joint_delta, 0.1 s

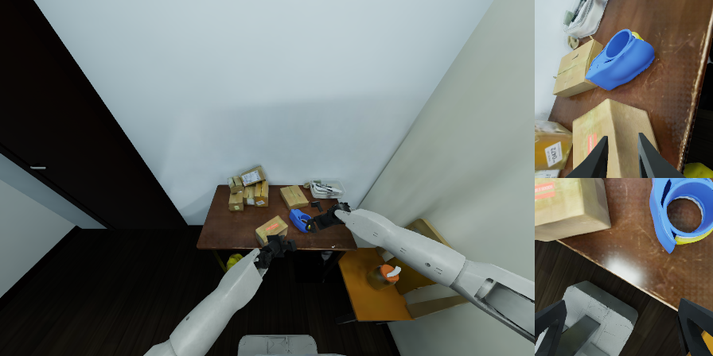R joints -35 -50 60 91 -81 -53 -9, 569 -182 206, 20 38 -90, 43 -86 -27, 89. L joints 3 25 -41 -97 -30 17 17, 516 -23 179, 66 -54 -52, -72 -27 -64, 22. Torso joints -100. Base. Camera 156 61 932, 74 0 -67, 0 -100 0

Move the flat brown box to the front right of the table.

L500500500500500500500501 B510501500
